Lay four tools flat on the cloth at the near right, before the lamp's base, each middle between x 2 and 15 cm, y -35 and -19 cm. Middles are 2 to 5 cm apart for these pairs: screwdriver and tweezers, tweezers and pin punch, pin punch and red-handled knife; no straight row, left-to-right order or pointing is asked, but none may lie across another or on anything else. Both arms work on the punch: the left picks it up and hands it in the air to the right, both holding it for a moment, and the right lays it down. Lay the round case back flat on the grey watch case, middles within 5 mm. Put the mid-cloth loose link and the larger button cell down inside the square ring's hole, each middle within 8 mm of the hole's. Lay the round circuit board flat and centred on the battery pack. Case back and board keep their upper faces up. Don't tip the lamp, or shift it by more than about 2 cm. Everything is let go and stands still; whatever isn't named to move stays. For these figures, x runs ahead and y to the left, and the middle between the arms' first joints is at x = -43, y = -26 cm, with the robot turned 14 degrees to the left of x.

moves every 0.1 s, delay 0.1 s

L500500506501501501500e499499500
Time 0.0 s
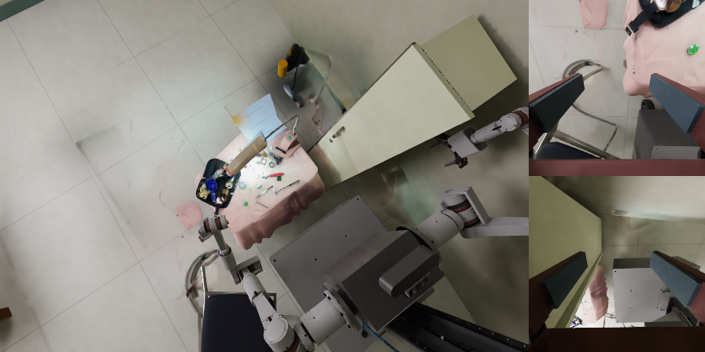C577 R672763326501600501555501416078e716660252 L450835257497600501581501559078e478822210

R498500499 L499499521503504504500e494496501
R498500499 L500499540505506507500e489493501
L506500555507508508500e485490502
L514502565509511508500e483488501
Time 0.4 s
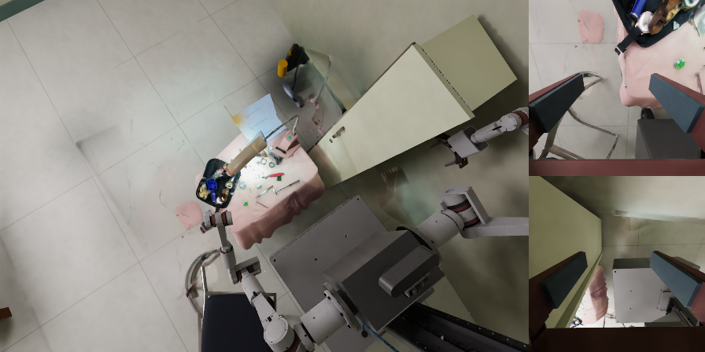C577 R672763326501600501555501416078e716660252 L451835274489599511585503553078e474820210

L524507568510513508500e482487501
L534513565509513506500e482486501
L542520557508513504500e482485501
L546525546506512502500e483486501
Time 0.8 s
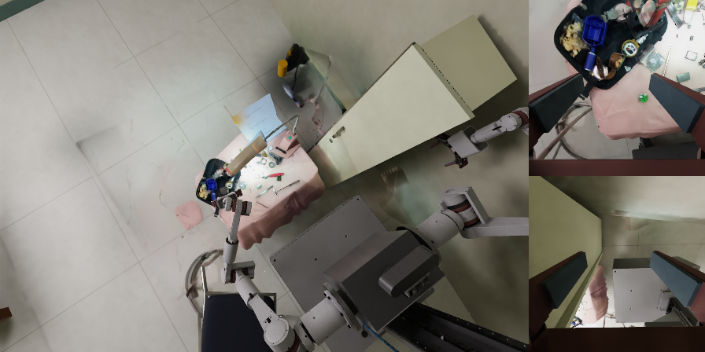C577 R672763326501600501555501416078e716660252 L468841307486594531594502535078e467814211

L545529533504511500500e485487501
L539528521503509500500e488489500
L529524511501506500500e491491500
L517516504500504499500e494494500
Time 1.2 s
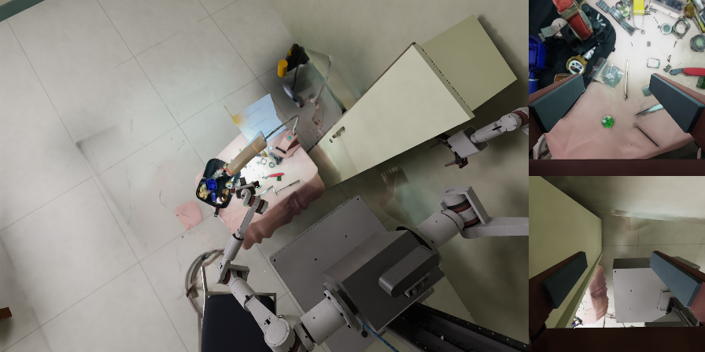C577 R672763326501600501555501416078e716660252 L483851316491592537597500525078e462810211

L505506500e497498500
L499502498
L500501499
hold
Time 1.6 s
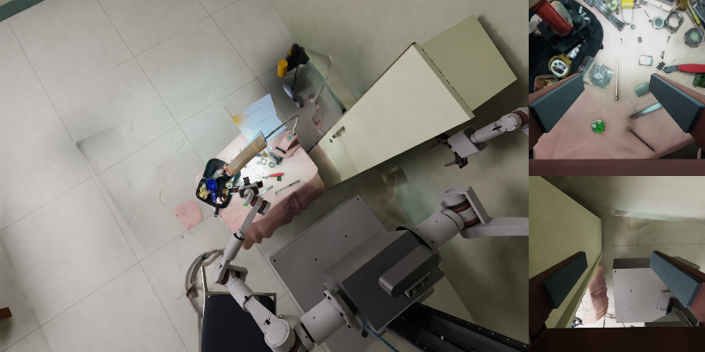C577 R672763326501600501555501416078e716660252 L484852317492592538597499523078e461810210

hold
L499501498
L500502499499500501460
L500502499499500501460
L500502499500500500460
L500503499500500500467e511512498
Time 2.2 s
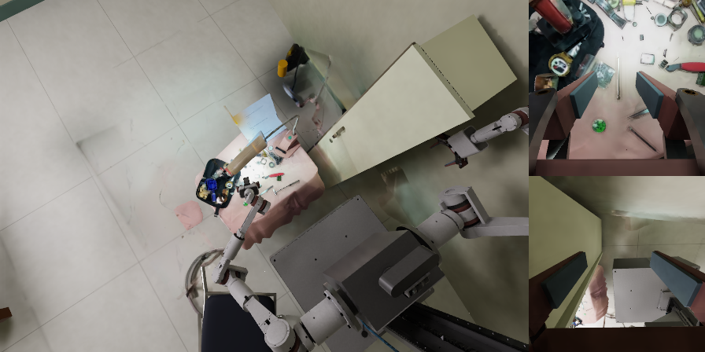C577 R672763326501600501555501416078e716660252 L484853316491593537597500523034e462810210

L500503498500500500483e514514499
L502503499500500499493
L502503499
L501502499
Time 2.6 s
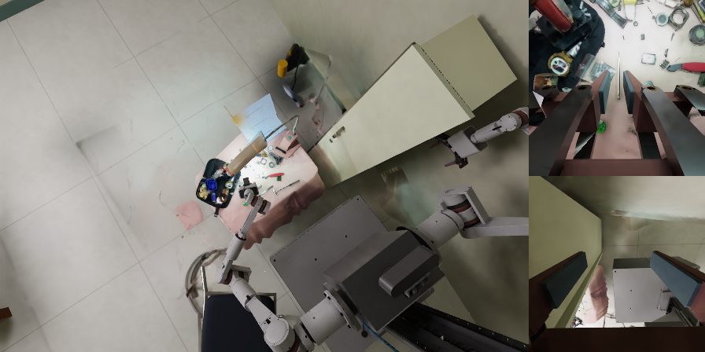C577 R672763326501600501555501416078e716660252 L484854316491592537597500524017e465813210

L500502499e507507499
L500503499e509508499
L502503499
L501503499
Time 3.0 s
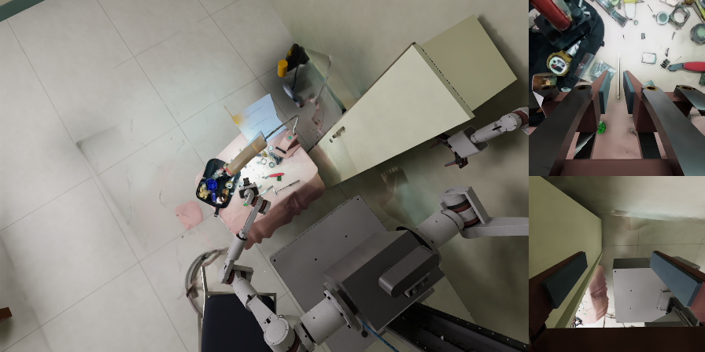C577 R672763326501600501555501416078e716660252 L484855316491592537597500524017e467815210

L500502499
L500502499
L501502499
L500502499e506506500
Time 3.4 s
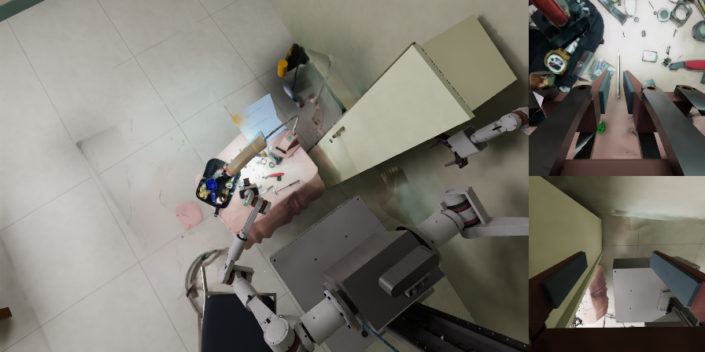C577 R672763326501600501555501416078e716660252 L484855315491593537597500524017e467816209

L500502499e507506500
L502503499
L501503499500499501500
L501502499
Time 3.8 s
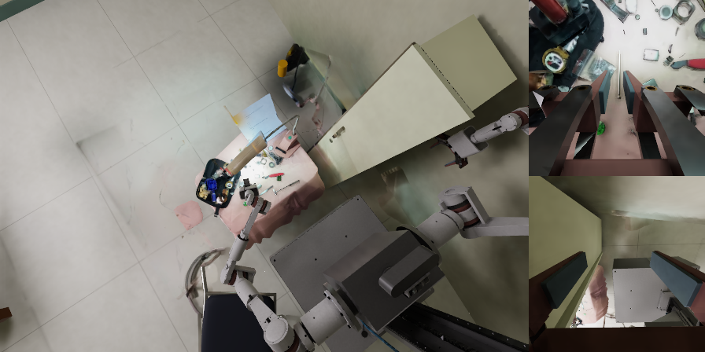C577 R672763326501600501555501416078e716660252 L484856315490592537597500524017e469817209

L501502498
L500502499
L500503499
L501503499
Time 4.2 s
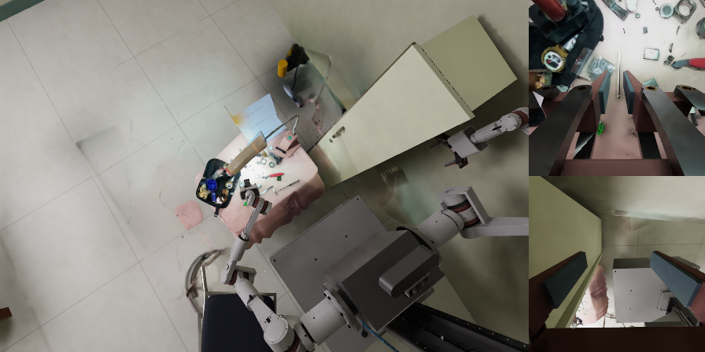C577 R672763326501600501555501416078e716660252 L484857315490592537597500524017e469818209

L501502499
L500502499
L500503499
L501503499e505505499
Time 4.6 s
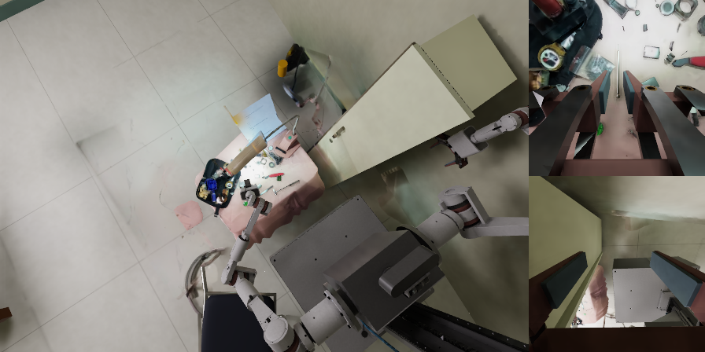C577 R672763326501600501555501416078e716660252 L485858315490592537597500524017e470819208

L500502499e506504500
L501502499
L500502499
L500502499
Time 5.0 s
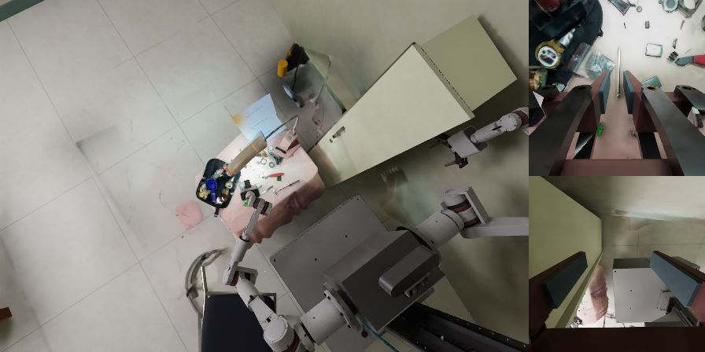C577 R672763326501600501555501416078e716660252 L485859314490592537597500525017e471820208

L500503498
L501503499
L501502499
L501502499
